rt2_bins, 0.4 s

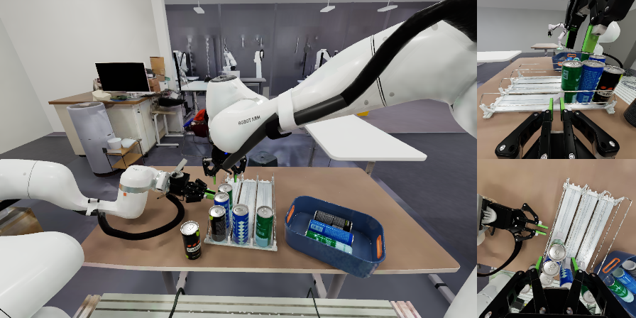R 414 74 181, 19 5 -98, 18 -98 -1, 67. L 471 138 71, -11 -97 -20, -99 12 0, 15. Camera -155 7 569, 88 3 -47, 3 -100 -1

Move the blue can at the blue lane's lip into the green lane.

0 115 121 128 133 137 73 53 153 119 159 127 128 129 180
